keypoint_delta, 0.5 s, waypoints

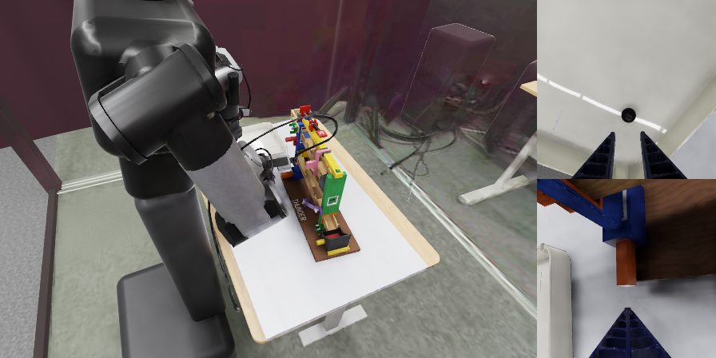R 16 784 759, 43 71 55, 23 51 -83, 0. L -151 761 883, 1 100 0, 79 0 -61, 26. Camera 821, 0 72 69, 100 0 0

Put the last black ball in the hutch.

R500500500 L500536497504501496494500504
